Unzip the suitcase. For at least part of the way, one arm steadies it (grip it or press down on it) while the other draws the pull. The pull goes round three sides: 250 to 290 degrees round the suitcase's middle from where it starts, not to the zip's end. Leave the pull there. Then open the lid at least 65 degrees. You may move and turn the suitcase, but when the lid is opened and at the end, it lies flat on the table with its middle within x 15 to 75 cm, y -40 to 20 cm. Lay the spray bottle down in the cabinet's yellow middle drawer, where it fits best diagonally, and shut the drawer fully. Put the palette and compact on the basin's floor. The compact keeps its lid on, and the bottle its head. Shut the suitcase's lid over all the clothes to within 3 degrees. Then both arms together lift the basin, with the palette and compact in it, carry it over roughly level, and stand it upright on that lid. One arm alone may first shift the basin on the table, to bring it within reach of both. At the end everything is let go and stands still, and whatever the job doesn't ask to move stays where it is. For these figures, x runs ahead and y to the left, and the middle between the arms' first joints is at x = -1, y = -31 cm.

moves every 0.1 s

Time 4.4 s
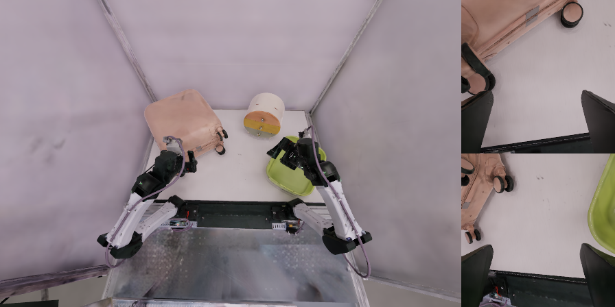C561 R554673345472563573581556482086 L448676342516552584598486490087

R488502509501495498500 L492498502503501505495
R476503518502491496500 L484497503505502510495
R469504525503488495500 L479495504507502513500
R463501530506487493500 L477494504508504515495
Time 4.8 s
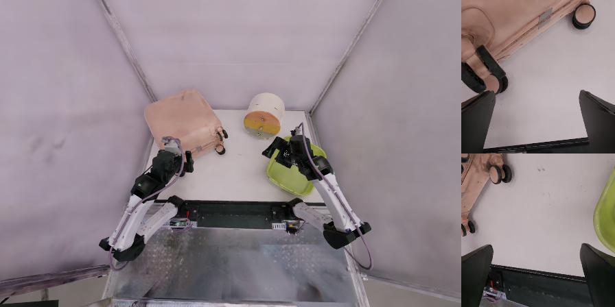C561 R548678348469568567584552486086 L443676343511551586599494491082

R462494532509487493500 L479493505509506516495
R461487530511487494500 L480493506509507516500
R460480531514488494495 L482491506509508517495
R460480531515488494495 L484490506509509518495
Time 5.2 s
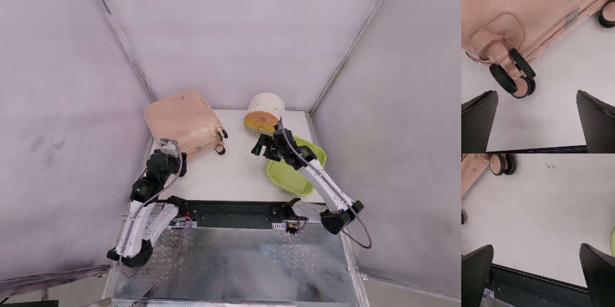C561 R536681354465570562589545499084 L436676343505548588599510489076

R461483529514489494500 L486489506509509517500
R460485530514489493500 L486490506509509517495
R459486530514488493500 L485490506510509518495
R460486529514488494500 L487489506509510517500
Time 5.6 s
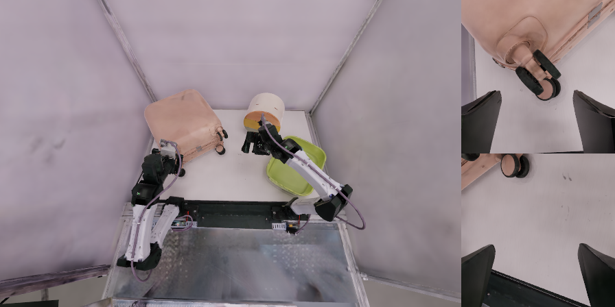C561 R524682360463570561592537513082 L429675343501544590596526487070

R460489529514488494500 L488489507509511518494
R460491530515488495500 L489488508509512518494
R460491529515488495500 L491489508509512518500
R459493530515488495500 L492490508509513518493
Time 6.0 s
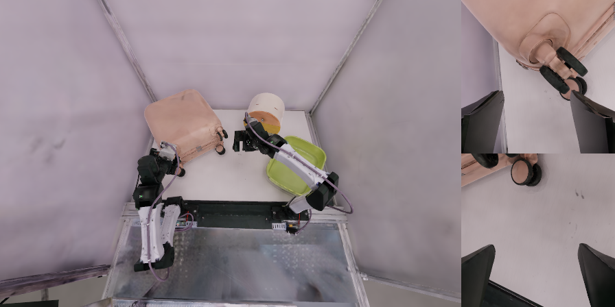C561 R513686366460570560592529527082 L424674344498541591590541484064

R459494531515487495500 L493489508510514518494
R461494531515488496500 L494490508510513518495
R462498532515487496500 L494490509510514518493
R463501533515487495500 L495491511510516519493
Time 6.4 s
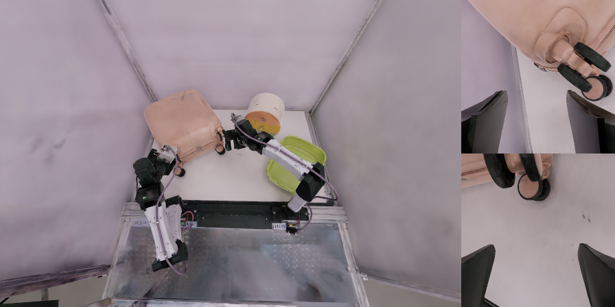C561 R503691373458569559590520540082 L419674345497537593581555481055

R464500533515487496500 L494491511509515518495
R472493525513490498500 L489495513510516520491
R481486516511494501500 L489498515512519523491
R487479509509496503500 L481507517513520524492
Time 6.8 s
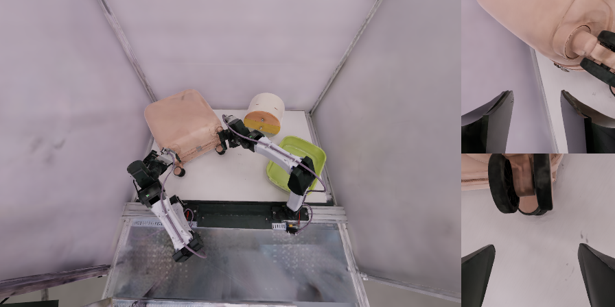C561 R498696378458569559587512548082 L412676347498532595570568479044

R489476508509497505500 L479512518514522524500
R490477507508498505500 L489505516512521520500
R490478507507498504500 L492507516512520520500
R491479506507498504500 L493509515513520521500
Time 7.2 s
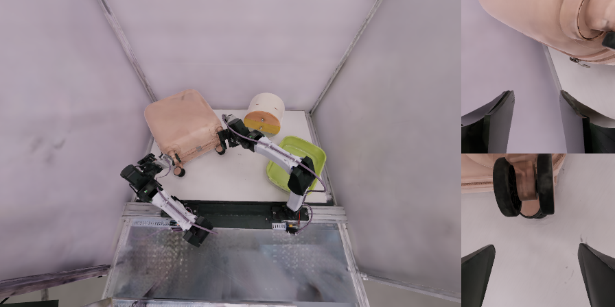C561 R497695379457568560586512549082 L405683351505526596556579476043

R491480506506499504500 L490513513513517519500
R491481505506499504500 L487522511511514520500
R491480505506499504500 L490523511511514522500
R491480505506499504500 L495519509511513522500
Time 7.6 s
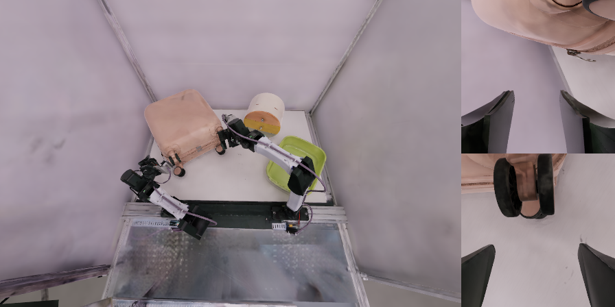C561 R497695379457568560586512549082 L400694353511522597542587475043

R491480505506499504500 L497518508510512522500
R491480505506499504500 L499515507510510522500
R491481505506499504500 L502514506509510521500
R492482505506499504500 L503509504508508517500
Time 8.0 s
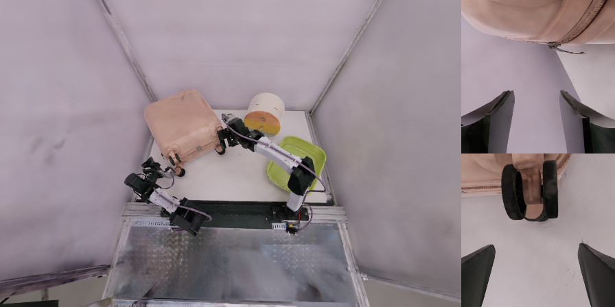C561 R496693379455566561586513550082 L398703355514520597526594477043

R495487505505499503500 L504505504507507516500
R498491504503500502500 L506503503506507514500
R499492503503500501500 L507506502505506512500
R499492503 L508505502504506510500
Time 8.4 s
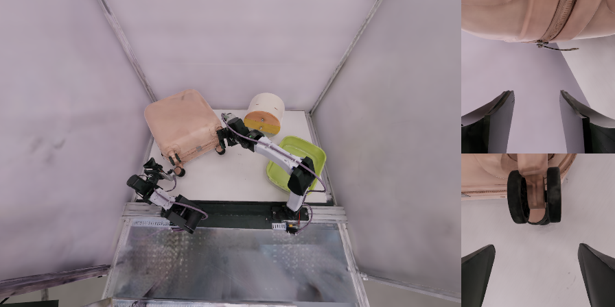C561 R495692380454565561586513550082 L398707356515519597515597479043

R499492503 L508505502504506508500
R499492503 L508505502504506507500
R499493503 L509506502503506507500
R499493503 L510505502503506507500
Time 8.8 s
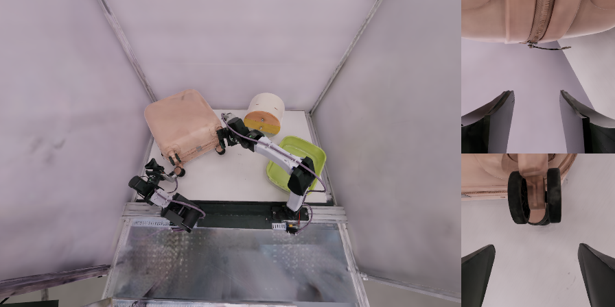C561 R495692380454564561585513550082 L398709356515519597508598480043

R500493503 L510502502503505505500
R500494502 L509500501503505503500
R500494502 L507498501503504502500
R500494502 L507498501502504501500
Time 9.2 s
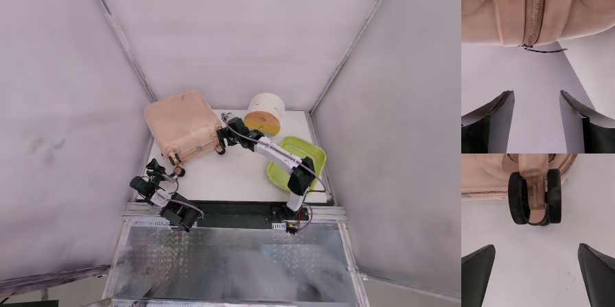C561 R495692380454564561585512551082 L398710356515518597504598481043

R500494502 L507499501502504500500
R500494502 L508500500501504499500
R500494502 L508500500501504499500
R500494502 L508500500501504499500
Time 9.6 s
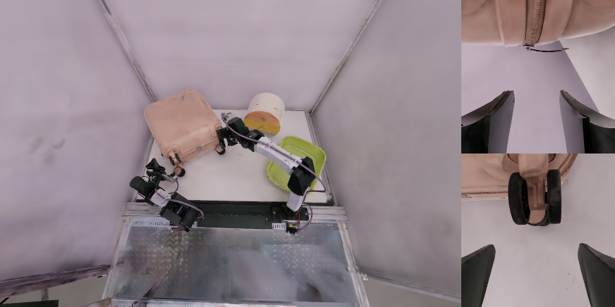C561 R495692380454564562585512551082 L398710356515518597503598481043

R500495502 L508500500501504499500
R500495501 L508500500501504499500
R500496501 L508500500501504499500
R500496500 L508500500501504498500
